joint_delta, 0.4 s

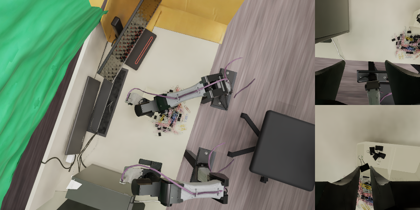R joints 32 112 80 -30 7 37, 382 12 70, 47 16 -87, -6 -98 -21, 21. L joints 11 87 110 -86 4 9, 282 279 310, 45 1 -89, 2 -100 0, 87. Camera 308 46 1461, 1 -6 -100, -96 -27 0

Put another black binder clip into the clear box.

R500546499512498496484
